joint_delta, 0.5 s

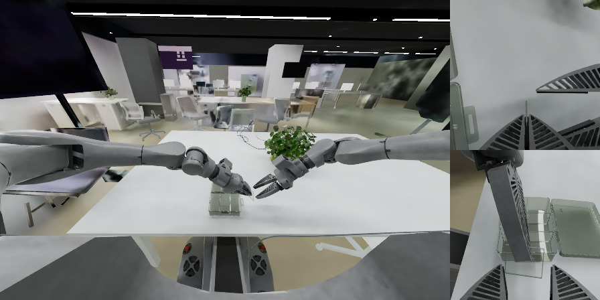R joints 25 -73 -140 -102 51 5 49, 188 -150 123, 2 71 -70, 100 -3 0, 52. L joints 8 52 100 -120 -141 15 28, 182 -111 116, 18 -69 -70, -19 -73 66, 1. Base. Camera -240 24 601, 87 -2 -50, -2 -100 2

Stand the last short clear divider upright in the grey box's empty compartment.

R555496450507505509518499 L423440496621705760355499 B500500500
